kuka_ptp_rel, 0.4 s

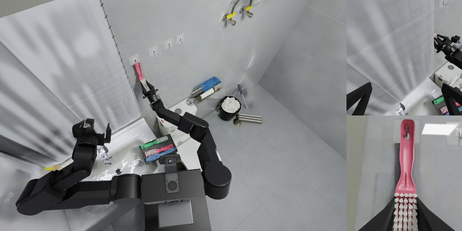R joints -64 -1 68 -65 -50 -30 -24, 635 124 492, 73 41 55, 47 -88 3, 29. L joints -9 -103 72 141 93 45 -81, 265 308 680, 93 0 -36, -11 -96 -28, 99. Camera -119 -8 1383, 49 -3 -87, -10 -100 -2

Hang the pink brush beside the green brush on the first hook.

R: PTP_REL {A1 0.11, A2 -0.02, A3 -0.10, A4 -0.15, A5 0.24, A6 -0.04, A7 0.12}
R: GRIP(15.5)
